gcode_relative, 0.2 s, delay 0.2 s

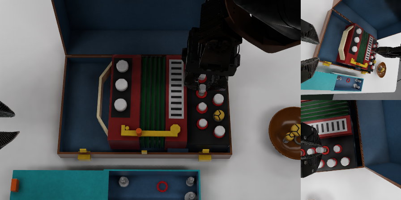R 482 -79 90, 0 0 -100, -9 -100 0, 14. L 380 248 155, 23 -70 -68, -95 -32 1, 29. Camera 159 0 861, 36 2 -93, 3 -100 -1

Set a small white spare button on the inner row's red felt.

T1 G91 G1 X2.5 Y-0.1 Z-1.7 A0.0 B0.0 C0.0 S0.0
T2 G91 G1 X0.0 Y0.0 Z0.0 A0.0 B0.0 C0.0 S29.7
